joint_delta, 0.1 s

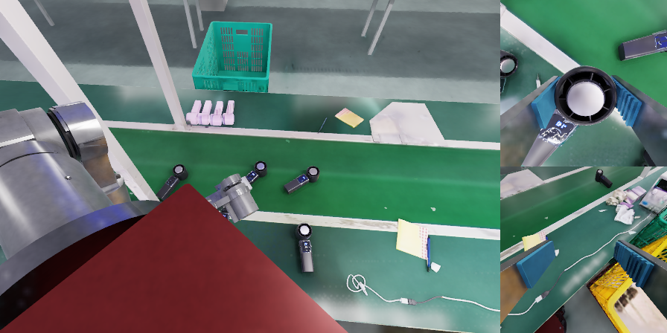R joints 113 -86 73 77 -8 -54 -159, 511 -399 233, 74 -5 -67, -4 -100 3, 74. L joints -73 -103 112 -105 36 93 -93, 245 380 110, 9 30 -95, 97 -24 2, 54. Torso joints 333. Base. Head 43 56. Camera 40 55 881, 41 39 -82, 69 -73 -1

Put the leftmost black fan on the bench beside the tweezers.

L525488549476506515455487 B500500500 E500500
